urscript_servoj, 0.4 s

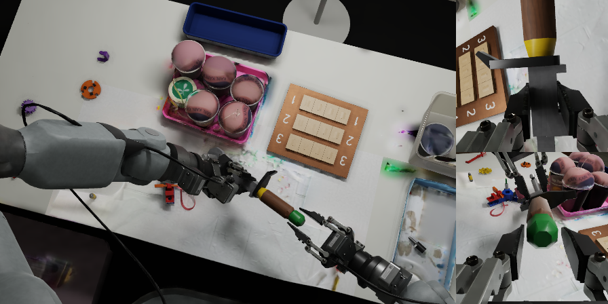R joints -57 34 -34 88 26 28 -14, 300 -65 153, 40 84 -37, 91 -40 6, 39. L joints 3 -44 87 -90 -12 -7 9, 353 51 109, 15 -65 -75, -88 25 -39, 24. Camera 142 42 1317, 22 6 -97, 26 -97 0
servoj([-1.0008, 0.6013, -0.5995, 1.5439, 0.4555, 0.4874, -0.2416]) # right
rq_move(157) # right
servoj([0.0541, -0.7649, 1.5240, -1.5670, -0.2056, -0.1256, 0.1520]) # left
rq_move(194) # left

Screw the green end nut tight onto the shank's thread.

servoj([-1.0077, 0.5982, -0.6002, 1.5598, 0.4520, 0.4794, -0.2231]) # right
rq_move(152) # right
servoj([0.0545, -0.7659, 1.5239, -1.5640, -0.2056, -0.1264, 0.1534]) # left
rq_move(255) # left
